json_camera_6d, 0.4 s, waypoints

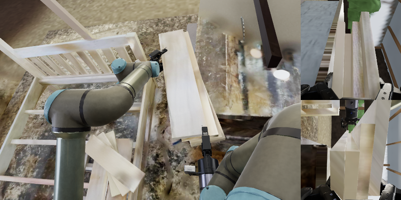R 220 130 813, 5 -83 55, -24 -54 -80, 74. L 93 -248 1107, 78 -60 18, -23 -54 -81, 74. Camera 861, -23 -55 -80
{"right": {"position": [0.220, 0.130, 0.813], "rotation": [-0.969, 0.089, 0.231, -0.241, -0.545, -0.803], "gripper": 0.074}, "left": {"position": [0.093, -0.248, 1.107], "rotation": [-0.579, -0.589, 0.564, -0.235, -0.542, -0.807], "gripper": 0.074}}

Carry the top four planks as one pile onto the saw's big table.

{"right": {"position": [0.280, 0.101, 0.830], "rotation": [-0.967, 0.039, 0.253, -0.233, -0.546, -0.805], "gripper": 0.035}, "left": {"position": [0.178, -0.283, 1.126], "rotation": [-0.540, -0.613, 0.577, -0.234, -0.550, -0.802], "gripper": 0.034}}
